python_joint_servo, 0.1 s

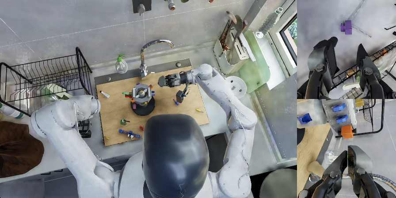R joints -7 -64 -3 -52 -100 0 -71, 493 7 206, -16 98 -12, 21 16 97, 0. L joints 131 63 -88 -109 119 -39 26, 308 481 84, -12 52 -84, -18 83 54, 27. Camera 50 48 1243, 32 1 -95, 1 -100 -1
right.servo_j([-0.116, -1.109, -0.051, -0.899, -1.739, -0.001, -1.241])
right.gripper.move(0.000)
left.servo_j([2.283, 1.107, -1.527, -1.910, 2.073, -0.677, 0.461])
left.gripper.move(0.027)

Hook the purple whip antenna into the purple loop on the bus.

left.servo_j([2.352, 1.074, -1.518, -1.871, 2.087, -0.664, 0.415])
left.gripper.move(0.028)
